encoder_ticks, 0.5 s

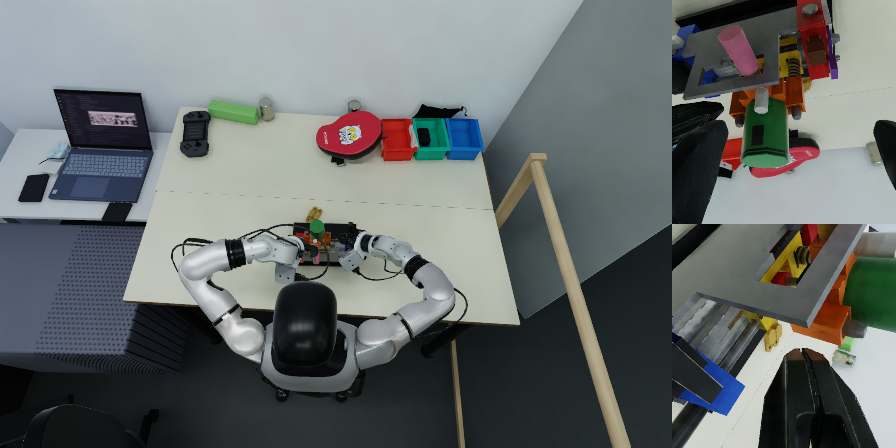R joints -68 -69 78 -2 -9 -22 16, 334 -54 139, 40 72 -57, 27 50 82, 0. L joints -112 62 -87 -26 12 -26 -70, 269 50 207, 48 -11 -87, 24 97 0, 80. Camera -155 -40 1126, 48 0 -88, 3 -100 2
1278,1267,2936,2029,1941,1793,2230,0,771,2755,1059,1757,2183,1752,1247,80

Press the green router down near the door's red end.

1276,1271,2930,2037,1945,1781,2229,0,771,2755,1059,1757,2183,1752,1247,82
